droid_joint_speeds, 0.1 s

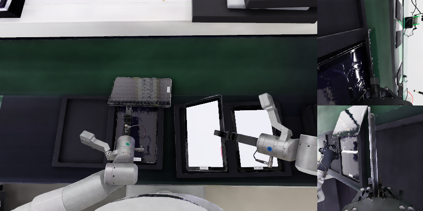R joints 19 102 -56 -132 127 20 5, 277 -175 153, 32 68 -65, 4 -70 -71, 9. L joints -2 40 62 -126 -97 -66 43, 365 136 91, 86 4 -52, 52 -7 85, 0. Camera 147 1 855, 31 3 -95, 1 -100 -3

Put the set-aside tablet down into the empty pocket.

[-0.01, -0.16, 0.09, -0.02, 0.01, 0.04, -0.35, 1.00, -0.02, -0.20, 0.04, 0.11, 0.25, -0.09, 0.22, 1.00]
